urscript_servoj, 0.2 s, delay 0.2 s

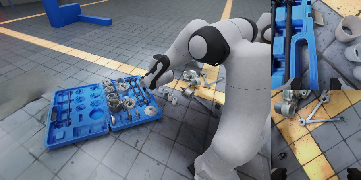R joints -1 -39 0 -158 1 119 45, 329 -306 312, -1 1 -100, -1 -100 -1, 78. L joints 5 23 -8 -130 0 165 59, 582 272 117, 23 -6 -97, -26 -96 0, 36. Camera -43 746 759, 66 -36 -66, -48 -88 0
servoj([-0.0099, -0.6749, 0.0041, -2.7584, 0.0147, 2.0786, 0.7771]) # right
rq_move(0) # right
servoj([0.0941, 0.3952, -0.1382, -2.2646, -0.0011, 2.8876, 1.0246]) # left
rq_move(137) # left

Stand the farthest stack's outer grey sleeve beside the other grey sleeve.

servoj([0.1574, 0.4972, -0.1401, -2.0852, -0.0102, 2.8141, 1.0887]) # left
rq_move(181) # left
